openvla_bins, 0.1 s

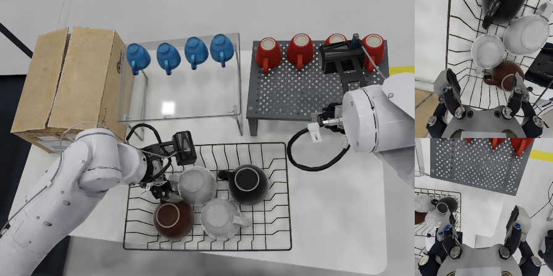R 256 -45 652, 13 -9 99, 98 -14 -14, 105. L -77 93 837, 53 22 82, 25 88 -40, 106. Camera 887, -18 -37 -91

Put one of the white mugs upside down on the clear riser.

125 133 125 126 127 128 255 136 130 129 129 127 135 254
